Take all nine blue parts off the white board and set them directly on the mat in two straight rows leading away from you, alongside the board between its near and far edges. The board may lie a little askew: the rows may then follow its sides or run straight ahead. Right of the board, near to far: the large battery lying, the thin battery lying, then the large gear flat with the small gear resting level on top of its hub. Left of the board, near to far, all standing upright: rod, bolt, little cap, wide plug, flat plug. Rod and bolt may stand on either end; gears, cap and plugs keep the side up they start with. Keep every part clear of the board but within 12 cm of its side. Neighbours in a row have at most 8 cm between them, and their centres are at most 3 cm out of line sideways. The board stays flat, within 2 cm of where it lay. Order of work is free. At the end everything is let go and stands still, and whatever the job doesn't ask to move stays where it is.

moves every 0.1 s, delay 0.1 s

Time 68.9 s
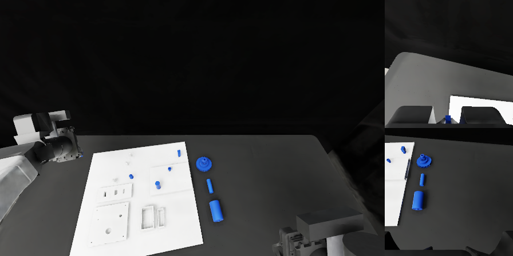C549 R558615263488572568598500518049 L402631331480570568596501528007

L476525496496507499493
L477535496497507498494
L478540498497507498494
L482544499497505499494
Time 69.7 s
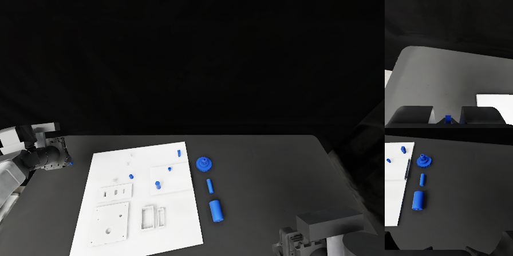C549 R558615263488572568598500518049 L390643330486572568598501520007

L498528500
L498524499
L498520498
L498518497
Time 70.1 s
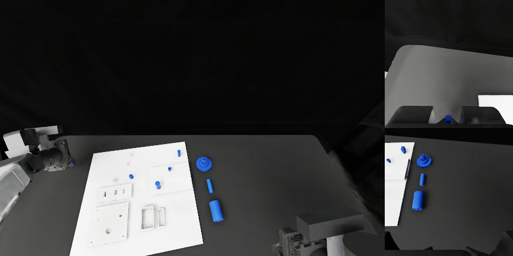C549 R558615263488572568598500518049 L389647331486571569598501519007

L498518497
L498519496498500499518
L499519496498500499518
L500517496498500498517
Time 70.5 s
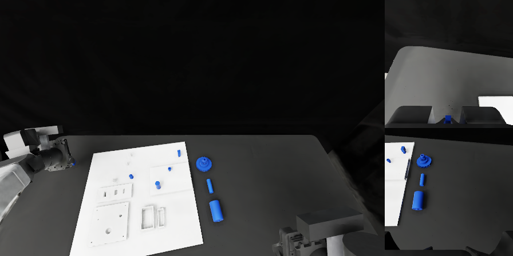C549 R558615263488572568598500518049 L389647331486571569598501519017

L499512496
L498497497
L497483498
L498470492
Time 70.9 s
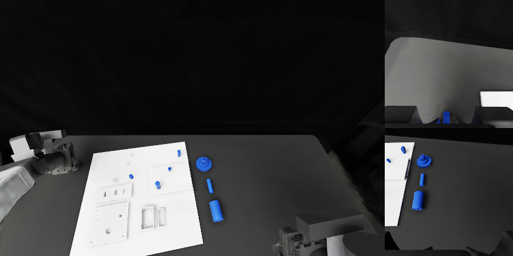C549 R558615263488572568598500518049 L390652330488573567598499518025

L501459486
L504451474
L505444464
L504452472503500502500
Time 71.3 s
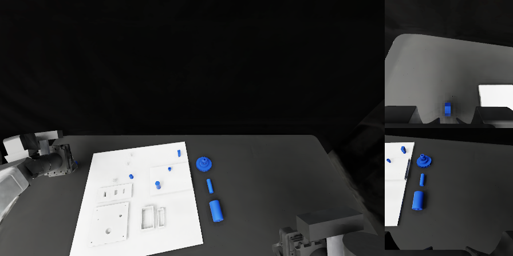C549 R558615263488572568598500518049 L391646323488574566598499519025

L501465485502500502500
L500479495
L502488496
L502488496
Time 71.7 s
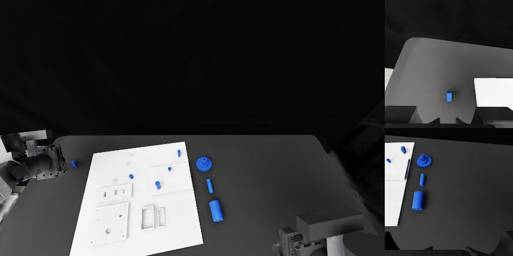C549 R558615263488572568598500518049 L391640320487573567598500519025

L502487497
L501487498
L501486499
L500485501503500501500
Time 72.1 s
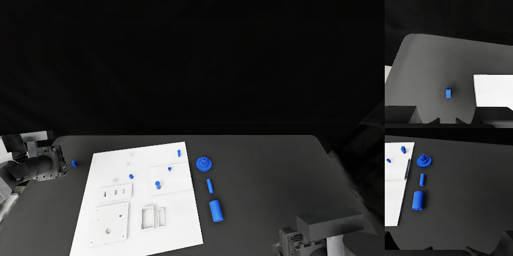C549 R558615263488572568598500518049 L391641319488574566598499519025

L499487503503500501500
L499492503
L499498503
L499502502
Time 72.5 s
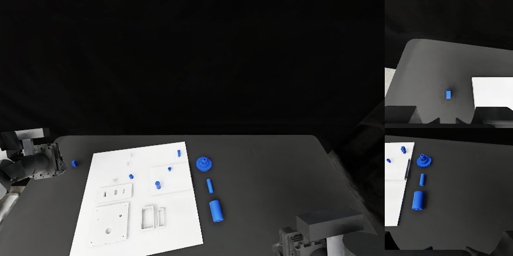C549 R558615263488572568598500518049 L391637319487573567598500519025

L500502501
L500502501
L500502501
L500502501
L500502501
L500503500
L500503500
L500503500
L514499501500500500505
L528495503500500500505
L537491502
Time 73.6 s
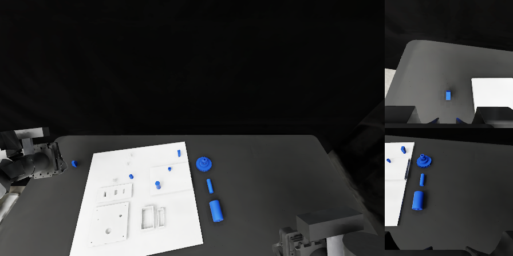C549 R558615263488572568598500518049 L392637320488573568598500518028

L546490502
L546488502502498502500
L543489501503497502500
L527493499502496502500
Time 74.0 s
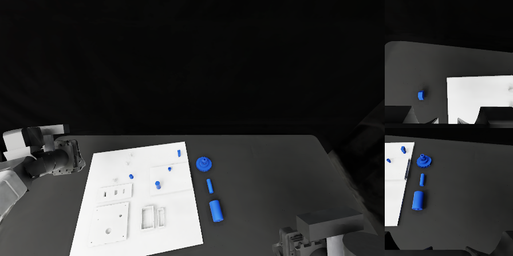C549 R558615263488572568598500518049 L410635322491573568599499514030

L526495500502496502500
L528496501502495502500
L535497500502495502500
L529495500502496502500
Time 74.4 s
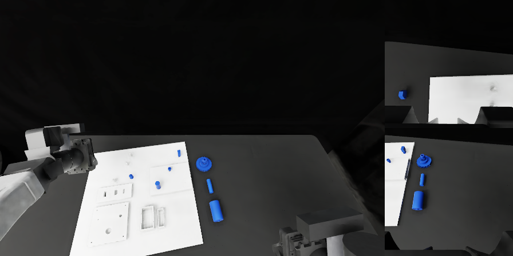C549 R558615263488572568598500518049 L418635323491572568599499515030

L531494501503497502500
L530494501504496502500
L534495500504496502500
L526495500503496502500
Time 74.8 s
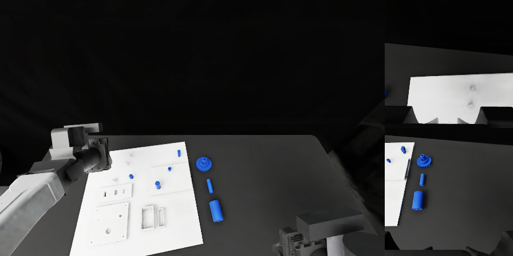C549 R558615263488572568598500518049 L432635324491571569599499514030

L530495501503497501500
L531494501503496501500
L535495502503496502500
L527495501503496502500
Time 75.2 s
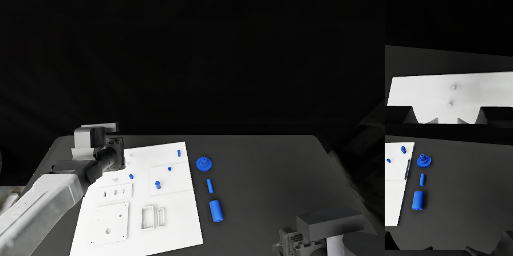C549 R558615263488572568598500518049 L444635325491571570599499513030

L529495502503497502500
L529496503504496501500
L534496504504496501500
L526496505503496501500
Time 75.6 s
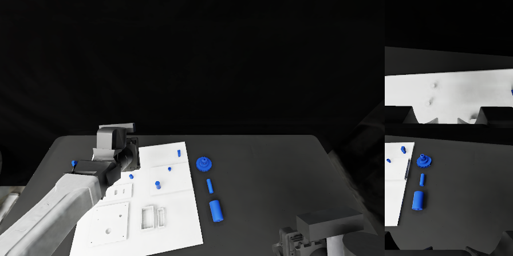C549 R558615263488572568598500518049 L454634325491570571599500512030

L530497506503496501500
L531500507503496502500
L535506505501496502500
L527512502499496502500
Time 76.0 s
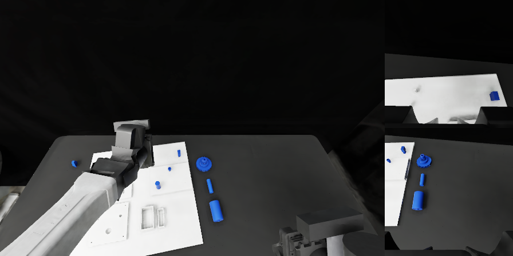C549 R558615263488572568598500518049 L466630327492566575599498512030

L529513502499496502500
L528514501498496502500
L530514502498496503500
L525514500498496503500
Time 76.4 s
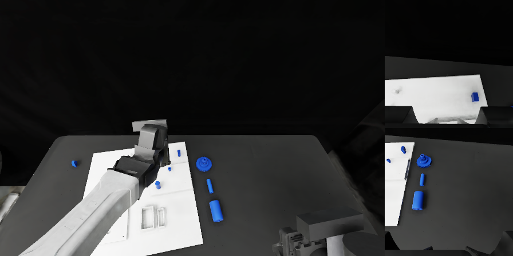C549 R558615263488572568598500518049 L479631330493564576599498511030

L522517498497496503500
L516518498497496503500
L512519499497496503500
L510518498497496503500
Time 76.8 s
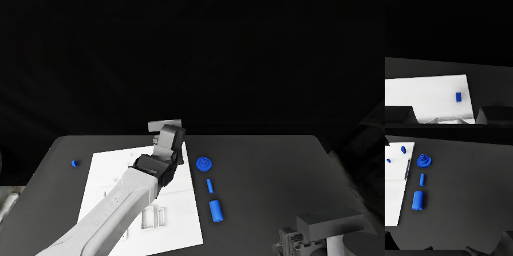C549 R558615263488572568598500518049 L487632330493564577599498511030

L508517497497497503500
L507515497498497503500
L506514498498497503500
L505515498498497503500
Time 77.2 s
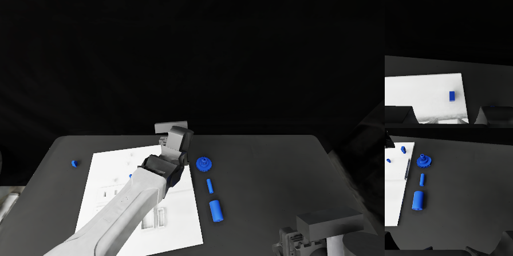C549 R558615263488572568598500518049 L491634331492564576599498512030

L506515499498497503500
L505515498498497503500
L503514498498497503500
L500513497497498503500
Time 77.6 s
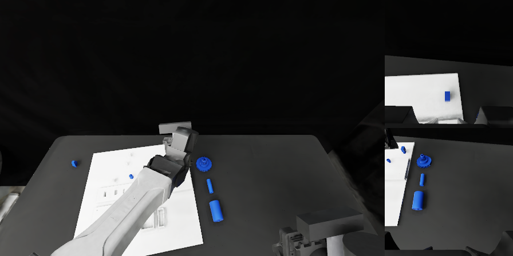C549 R558615263488572568598500518049 L493635331492564577599498512030

L497512497497498503500
L496512497498498503500
L496512497497498503500
L496512497497498503500
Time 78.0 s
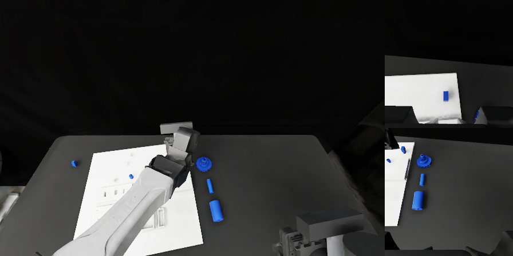C549 R558615263488572568598500518049 L494635331492564577599498512030

L497512497497498503500
L498509497498498502500
L499504498
hold
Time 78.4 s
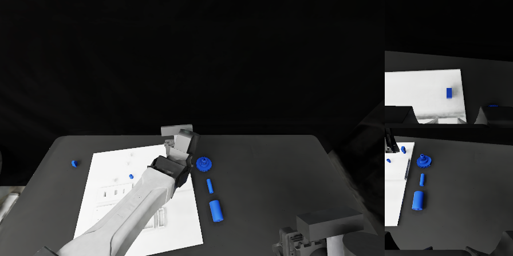C549 R558615263488572568598500518049 L493638330489566575599501514030

L501498500
L501498500
L501498501
L501498501
L501498501
L501498501
L501498501
L501498501
L501498501
L500504514
L498510528
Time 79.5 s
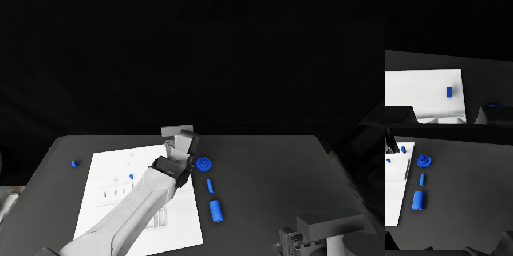C549 R558615263488572568598500518049 L493638331488565575599501515030

L497512526
L494523523
L490530521496501501500
L493529520497502500500
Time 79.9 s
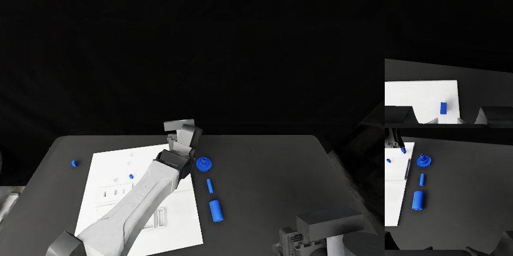C549 R558615263488572568598500518049 L494640339488563577599499516030

L493528513497502500500
L495522505497502501500
L498515504
L500509505
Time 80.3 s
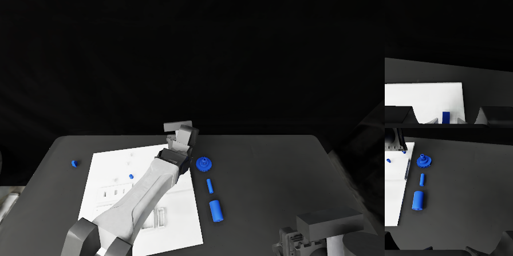C549 R558615263488572568598500518049 L492648342487565575599501516030

L500505505
L500504505
L500504504
L500505504
L500505504
L499505503500502499470
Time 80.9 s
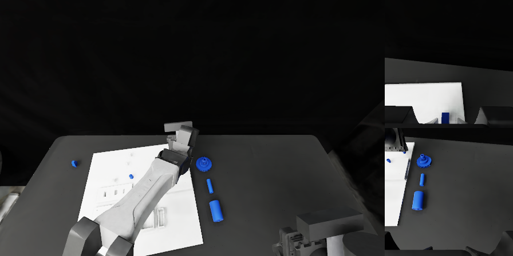C549 R558615263488572568598500518049 L493648343488565575599501516030

L498504502500501499470
L498501502500500499484
L498502500500500500491
L499502499500500500491
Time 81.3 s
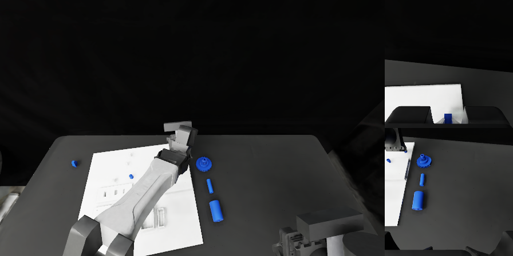C549 R558615263488572568598500518049 L493648344489565575599500515009

L500502498500500500491
L500492497
L499481497
L494462495
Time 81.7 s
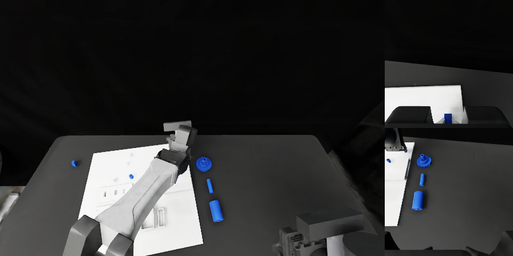C549 R558615263488572568598500518049 L493648344489564576599499514009

L488443494
L489448495
L490455495
L494465496
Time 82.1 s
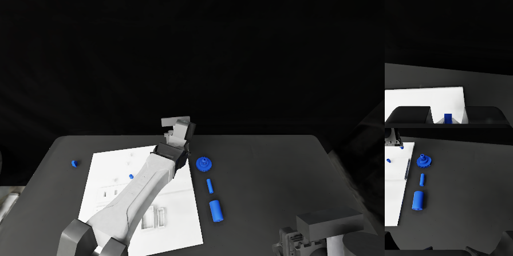C549 R558615263488572568598500518049 L490641344489566575599500515009

L498473495
L499476495
L500475496
L500475498
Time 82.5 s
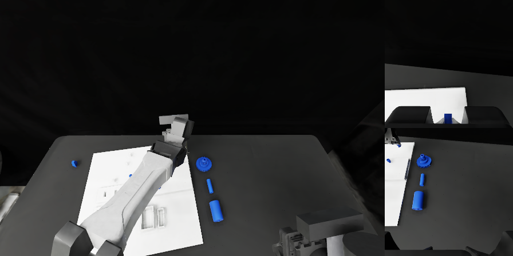C549 R558615263488572568598500518049 L489640343488567574599501515009

L501478500
L502486501
L501497501
L500506500
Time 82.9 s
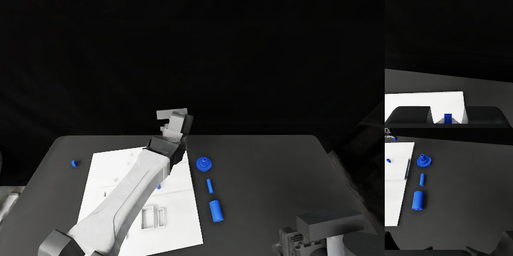C549 R558615263488572568598500518049 L489632343489564576599499515009

L500509499
L500508499
L500508499
L499508500
L499508500
L499507500
L500507499
L500507499
L485507495
L470507492
L462505489
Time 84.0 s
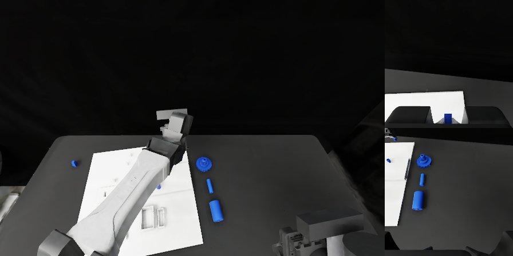C549 R558615263488572568598500518049 L487638341489567574599501514009

L456487493503499499491
L458468499508500497491
L462461501511501496491
L475463504511502497491
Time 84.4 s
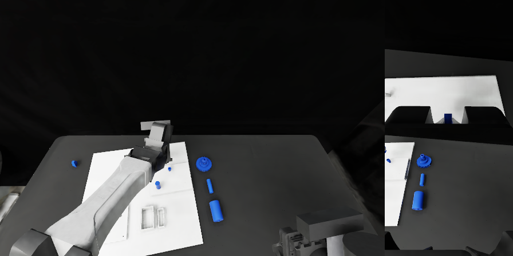C549 R558615263488572568598500518049 L471641335486571569599503517009

L474471502509502497491
L471479499508502498491
L465483493506502498491
L471481496506501499491
